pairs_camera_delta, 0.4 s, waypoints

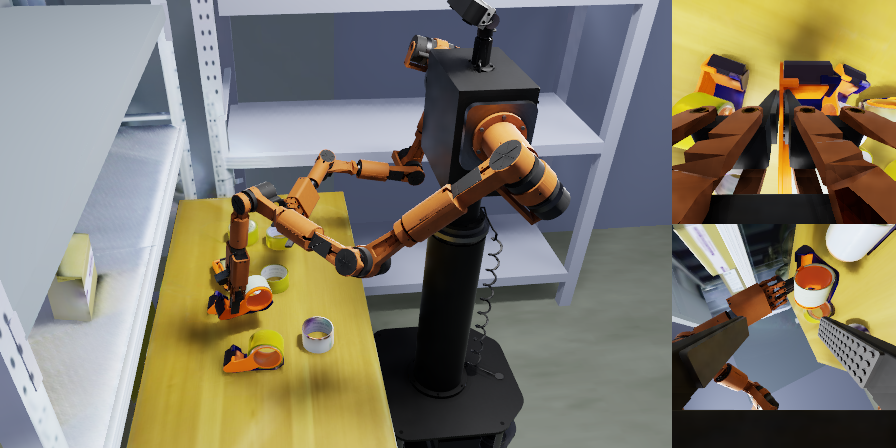R -148 34 1626, -37 72 -59, 40 69 60, 72. L -263 216 1565, -14 81 57, -38 -58 72, 4. Camera 1173, 0 -83 -56

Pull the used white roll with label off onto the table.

R: position x=-1 y=+25 z=-24 rotation rx=+0.0 ry=+0.8 rz=-0.4 grip=+1 | L: position x=+11 y=-58 z=-38 rotation rx=+1.5 ry=+12.4 rz=+13.9 grip=-4
